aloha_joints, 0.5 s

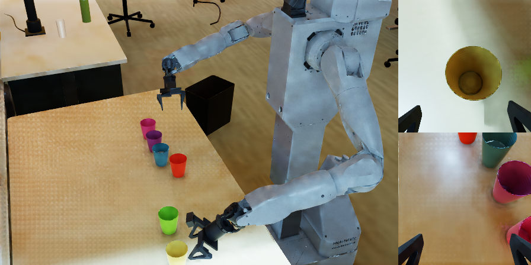R joints -11 -65 26 97 -23 -11 64, 509 -321 157, 12 69 -71, 99 -17 0, 89. L joints 14 59 -23 -80 47 33 20, 656 503 117, 66 -23 -72, -33 -94 0, 89. Torso joints -277. Base. Head 0 55. Camera 950 1522 1306, -25 -79 -56, -95 30 0
[0.245, 1.036, -0.403, -1.397, 0.820, 0.575, 0.343, 0.99, -0.198, -1.135, 0.461, 1.688, -0.402, -0.197, 1.110, 0.99, -0.277, 0.000, 0.000, 0.000, -0.001, 0.967]

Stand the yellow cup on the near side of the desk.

[0.250, 1.035, -0.403, -1.399, 0.820, 0.572, 0.348, 0.99, -0.198, -1.135, 0.461, 1.686, -0.402, -0.197, 1.109, 1.00, -0.277, 0.000, 0.000, 0.000, 0.000, 0.968]
